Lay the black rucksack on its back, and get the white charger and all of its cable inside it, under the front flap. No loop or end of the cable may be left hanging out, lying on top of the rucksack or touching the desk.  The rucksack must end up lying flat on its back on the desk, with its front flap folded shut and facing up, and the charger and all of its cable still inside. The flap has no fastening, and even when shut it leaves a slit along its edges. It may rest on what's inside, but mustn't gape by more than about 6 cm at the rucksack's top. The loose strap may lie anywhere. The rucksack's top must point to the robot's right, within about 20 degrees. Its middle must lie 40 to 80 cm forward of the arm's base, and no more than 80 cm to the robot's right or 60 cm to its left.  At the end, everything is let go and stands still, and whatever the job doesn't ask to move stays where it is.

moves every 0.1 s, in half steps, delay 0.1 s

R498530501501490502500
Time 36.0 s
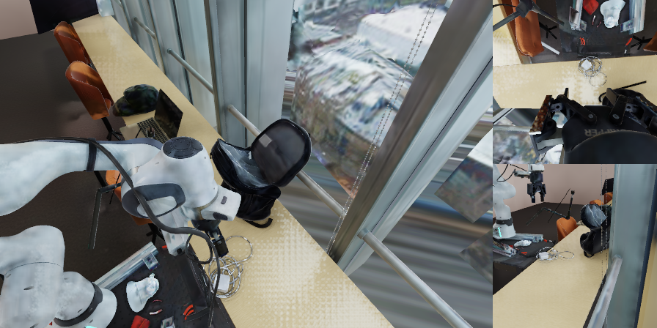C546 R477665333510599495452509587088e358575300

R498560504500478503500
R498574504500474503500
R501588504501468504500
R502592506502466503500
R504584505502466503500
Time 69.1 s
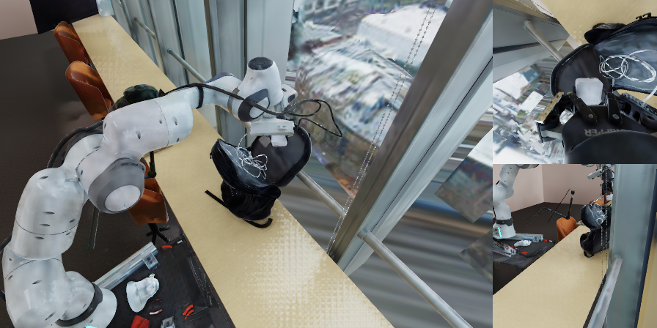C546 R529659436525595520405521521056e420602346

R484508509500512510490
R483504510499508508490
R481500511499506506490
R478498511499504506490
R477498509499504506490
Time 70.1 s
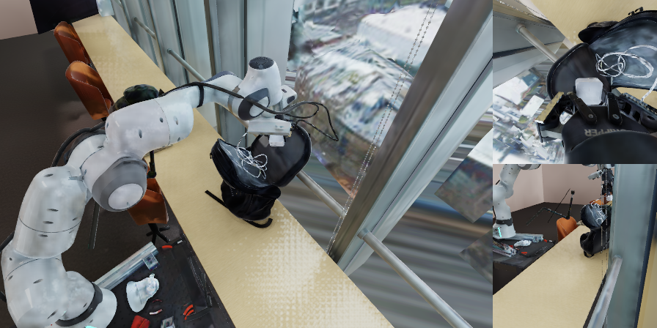C546 R527660438523596519405517526056e420604348

R501500494
R502500496
hold
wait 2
R494526499500500503490
R490552500500502503490
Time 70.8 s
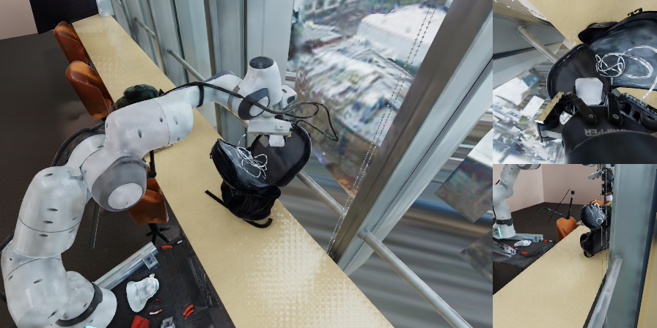C546 R527661438523596519405517527056e420604349

R486578501501504504490
R485592503500506503490
R485598506501506502490
R484596509501506502490
R481592509503506500490
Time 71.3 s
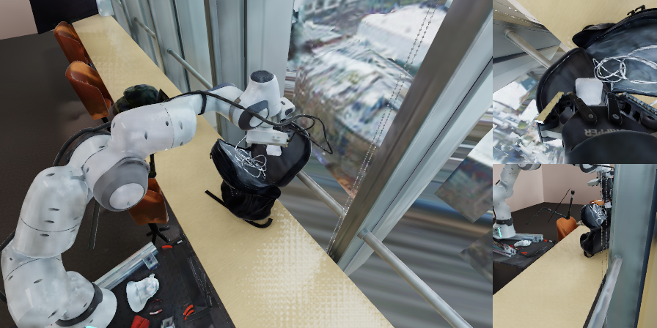C546 R525674437519597517405514529056e420605349

R481586509
R478574514502498499490
R472564520500490497490
R470552524499484496490
R472544526500480493490
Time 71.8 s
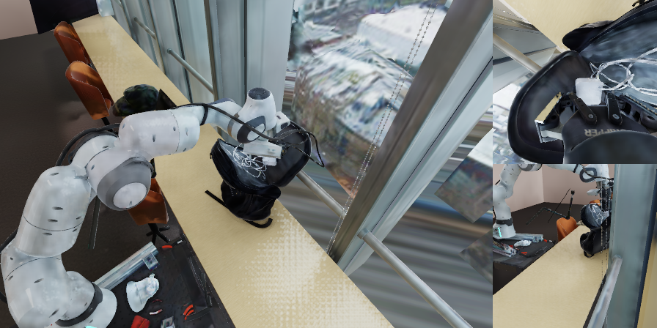C546 R522688439518597516405512530056e420606350

R476536522500480493490
R482530516500482493490
R485526513500484493490
R488524511500484493490
R488522511500484493490
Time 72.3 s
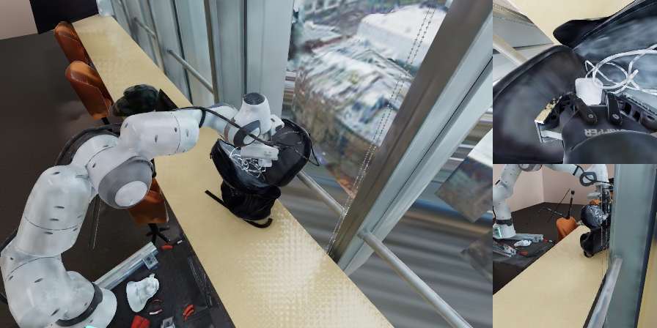C546 R518694442517597517403512523056e420607352

R489522513497484492490
R493518510497488492490
R494516509499488491490
R496516508500488493490
R497512507500490493518
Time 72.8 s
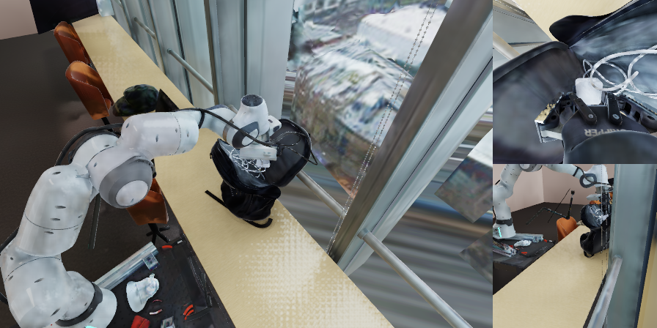C546 R516696443516597517403513519056e420607352

R498510504500490493518
R500508503500492493518
R500508503500492493512
R500508503498492494500
R498510501498492494500
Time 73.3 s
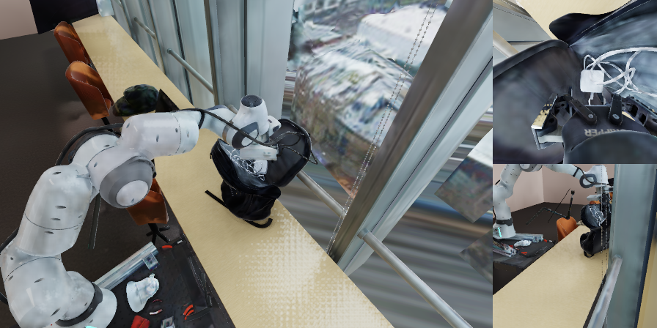C546 R516696444517597518402514517074e420607352

R497510500499494496500
R497508500
R498504497
R499498496
R499496496
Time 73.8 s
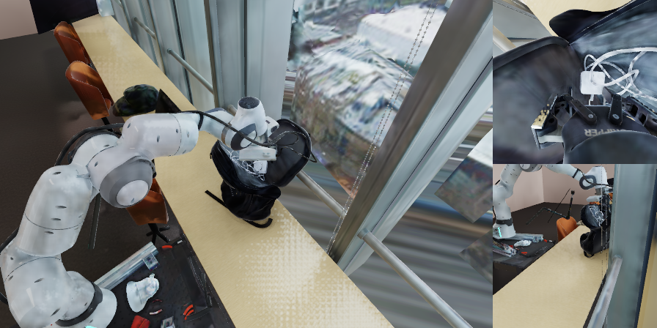C546 R515698445519597518402516514074e420607352

R500494497
R500494497
R499494498
R497496500
R497498500
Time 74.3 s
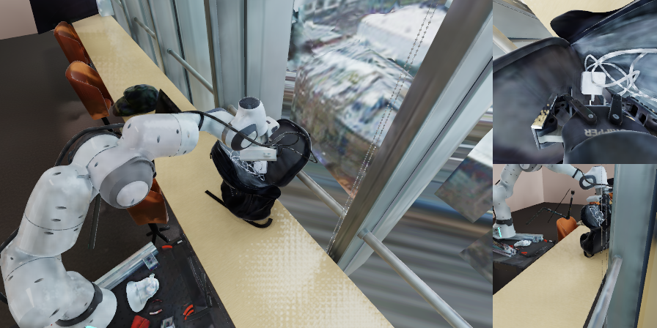C546 R516698444519597518402516514074e420607352

hold
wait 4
R495460494
R491422491
R488388487
R484368485
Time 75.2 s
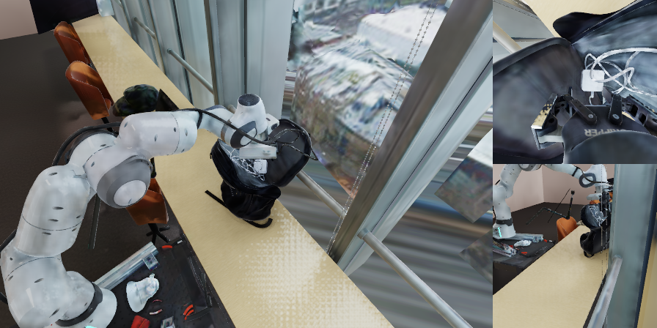C546 R515692444519596518402517514074e418605351

R478370484497496502500
R475380486497494502500
R463406490494484505495
R453426492490474507495
R436448494484464509492
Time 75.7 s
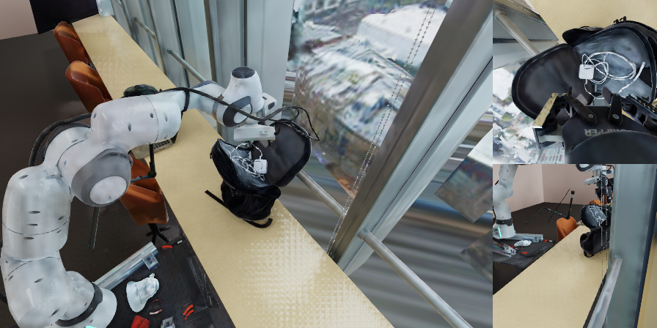C546 R510669440518597517402516509071e413596346

R428460496483458510500
R450474499487468507500
R454478498489468505500
R458480496489470505500
R458482496487470507500
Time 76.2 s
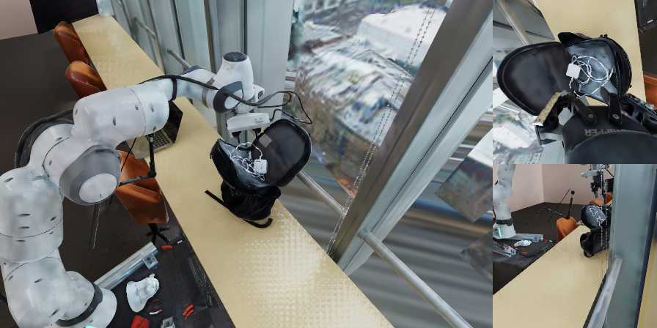C546 R498663439510599512402511486065e409593344

R469484498491478504500
R476484500494482505491
R480486500495484504491
R481486501495484504493
R481488501495486504500
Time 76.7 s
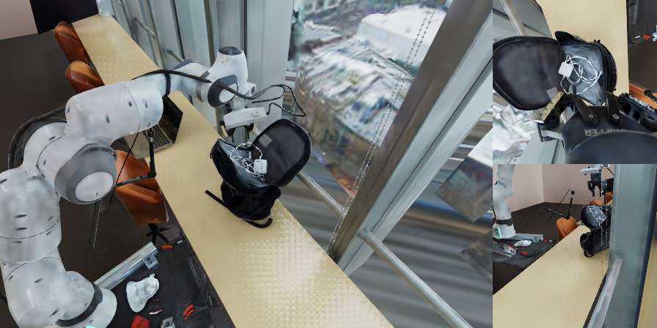C546 R491660438506600508404508472055e407591343

R484488502494488502500
R487488502494488502500
R487488502494488502500
R488488504497490502500
R492490506498492501500
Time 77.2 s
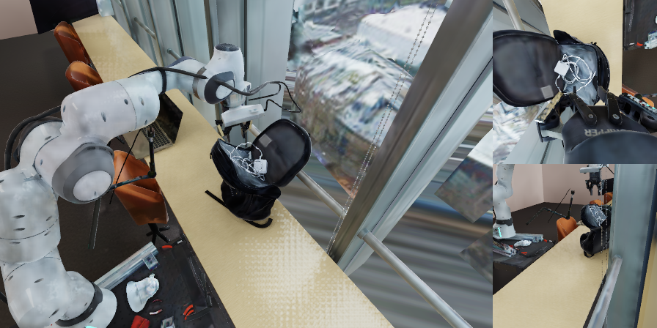C546 R487659437504600505407505465055e406590343

R497492507
R502494506
R502496506
R502496506
R502496506
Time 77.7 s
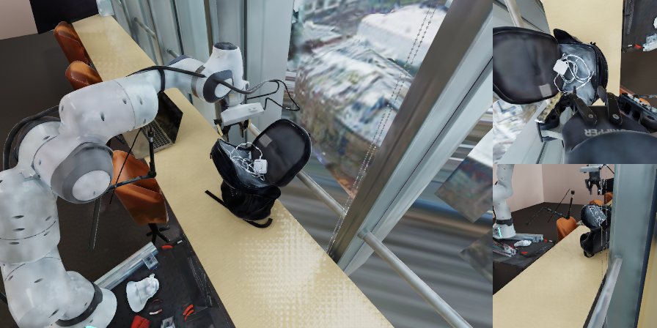C546 R486658437503600504407505462055e406590343

R503496508
R505498506
R505500506
R506504505
R506506505
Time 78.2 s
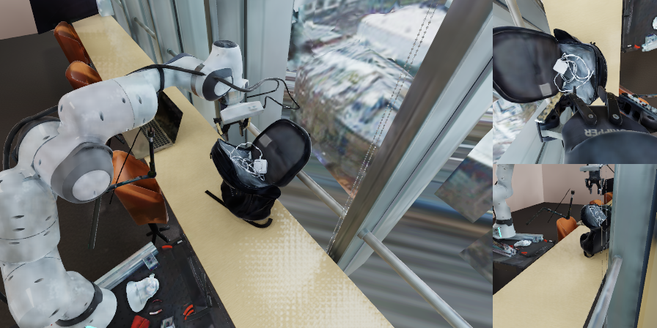C546 R485657437503600504408505462055e406590343

R505506504
R504504502
hold
hold
hold
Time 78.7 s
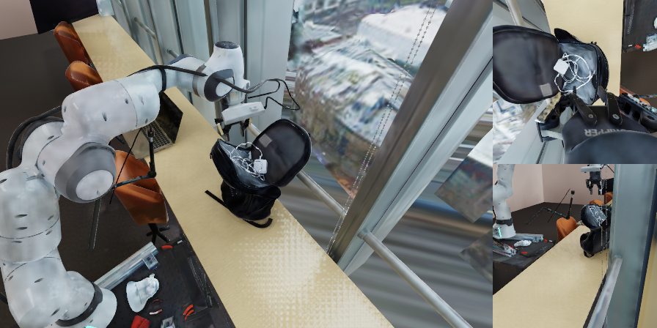C546 R486658438503600504408505462055e407591344

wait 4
R480524497497500502495
R462548495495500504495
R462548495495500504495
R454562494495502504494
R451566494497504502495
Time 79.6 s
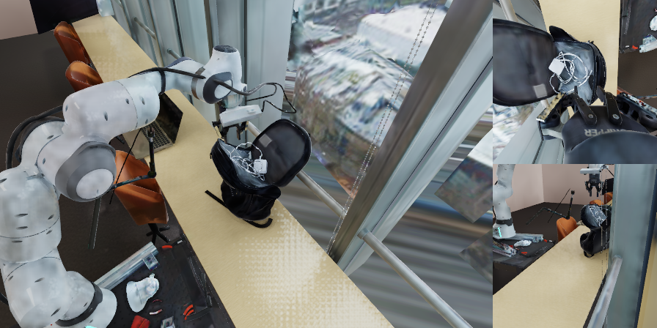C546 R482663438501600501408501460050e406591344

R459554495
R466556495
R475554493502506499500
R481544491503506498500
R486540491503506498500
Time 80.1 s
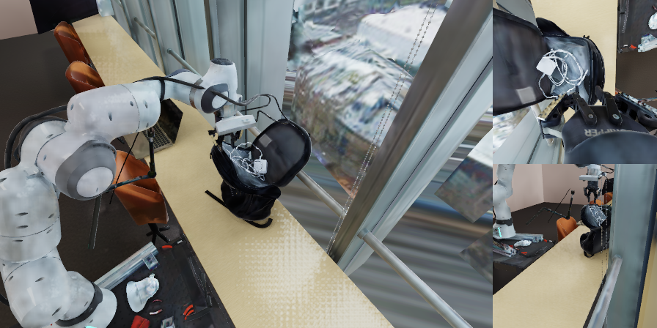C546 R477673438498600498408498460045e405591345

R488536494505506496500
R491534494505506496500
R491530494503506498500
R494522495503506498500
R496518495503506498500
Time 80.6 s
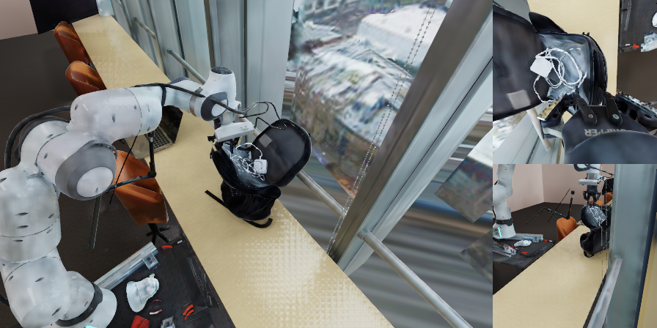C546 R476680437498600498408498460045e405591345

R498520497505506496500
R498518497505506496500
R503516498505506496487
R508512501503506498487
R511508502503506498489
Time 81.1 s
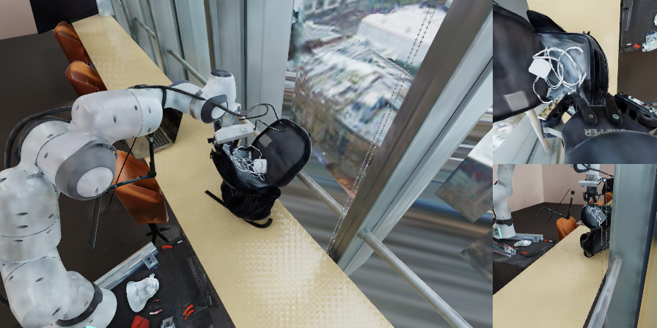C546 R476681437498600499408498460038e405591345

R510508503503506498467
R508508504503506498469
R506506505503506498471
R506506505503504498481
R501506504503504498490
